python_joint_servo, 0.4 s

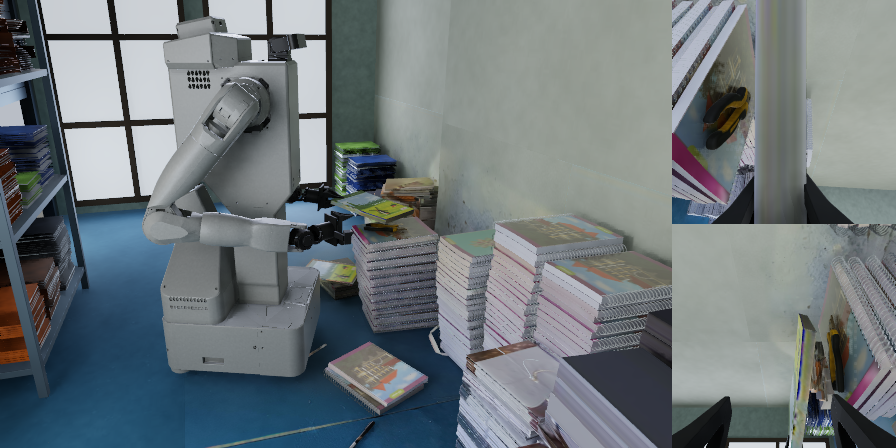R joints 39 -10 11 122 -85 -30 10, 330 -27 548, 72 69 0, 0 0 -100, 62. L joints -55 -3 21 -123 96 26 18, 265 325 524, 99 -13 -8, 8 -2 100, 24. Camera 447 -1693 1159, -9 93 -34, 99 10 0
right.servo_j([0.688, -0.168, 0.186, 2.122, -1.491, -0.522, 0.183])
right.gripper.move(0.062)
left.servo_j([-0.957, -0.053, 0.370, -2.140, 1.669, 0.462, 0.314])
left.gripper.move(0.024)

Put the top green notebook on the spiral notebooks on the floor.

right.gripper.move(0.063)
left.servo_j([-0.931, -0.069, 0.164, -2.194, 1.550, 0.338, 0.354])
left.gripper.move(0.000)
